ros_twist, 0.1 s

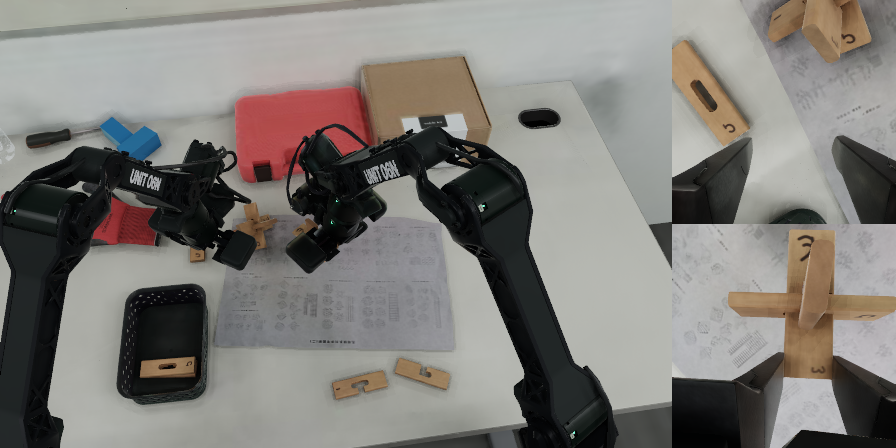R 387 -66 113, 13 17 -98, 65 -75 -5, 28. L 426 145 71, 18 -9 -98, -53 -85 -2, 46. Camera -136 -28 949, 56 -5 -83, -9 -100 0

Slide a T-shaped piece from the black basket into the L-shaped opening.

right_twist: {linear: {x: 0.040, y: 0.020, z: -0.003}, angular: {x: 0.14, y: 0.32, z: -0.61}}
right_gripper: {position: 0.000}
left_twist: {linear: {x: 0.040, y: 0.046, z: -0.035}, angular: {x: -0.06, y: -0.16, z: 0.64}}
left_gripper: {position: 0.046}
